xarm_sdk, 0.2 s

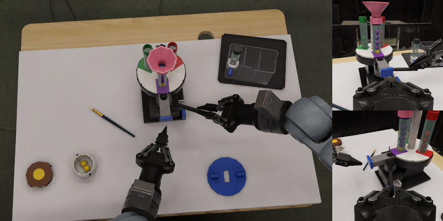R 524 -65 92, 32 72 -61, 92 -40 1, 10. L 474 25 109, 88 -30 -38, -32 -95 0, 0. Camera 175 44 1147, 32 -2 -95, -7 -100 0
right.set_servo_cartesian([523.7, -65.3, 91.7, 179.1, -52.2, 67.1])
right.set_gripper_position(81)
left.set_servo_cartesian([474.5, 24.7, 109.0, 179.7, -67.8, -18.4])
left.set_gripper_position(0)

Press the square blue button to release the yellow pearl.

right.set_servo_cartesian([524.0, -65.2, 91.7, 179.0, -52.2, 67.2])
right.set_gripper_position(0)
left.set_servo_cartesian([485.9, 24.7, 109.1, 179.8, -67.8, -18.5])
